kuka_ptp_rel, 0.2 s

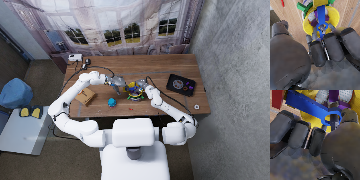R joints -41 -44 -42 -133 -47 -42 45, 489 -35 158, -1 21 -98, -100 2 1, 47, tips -55 -140 231, -53 -201 234, -17 -148 130, 6 -146 128, 25 -145 122. L joints -3 65 65 -106 14 -44 -30, 422 75 242, 0 0 -100, 53 -85 0, 53, tips -84 135 220, -85 199 220, -37 148 124, -17 150 123, 3 155 118. Camera -130 -5 1335, 46 -2 -89, -5 -100 -1

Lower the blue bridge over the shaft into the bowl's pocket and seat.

R: PTP_REL {A1 0.33, A2 0.42, A3 -0.51, A4 0.02, A5 -0.52, A6 -0.38, A7 0.33}
R: GRIP(0.0)
L: GRIP(55.8)
